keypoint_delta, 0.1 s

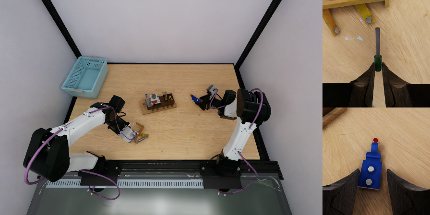R 248 831 536, -75 26 61, 63 1 77, 46. L -218 789 325, 23 97 -1, -60 14 -79, 11. Camera 849, 0 86 50, 100 0 0

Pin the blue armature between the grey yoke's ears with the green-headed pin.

R500500500518501522486501482 L500500500507498509493502491
